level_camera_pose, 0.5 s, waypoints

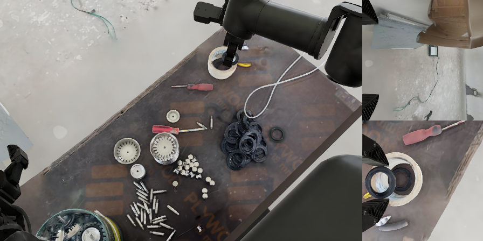R 157 918 520, 0 100 0, 32 0 95, 54. L -450 746 145, -51 57 64, 78 0 62, 105. Camera 995, 0 95 31, 100 0 0
R539729380500600500532500595054 L387686286449557564578500562105

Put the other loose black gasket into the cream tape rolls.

R535730380500600500532500595043
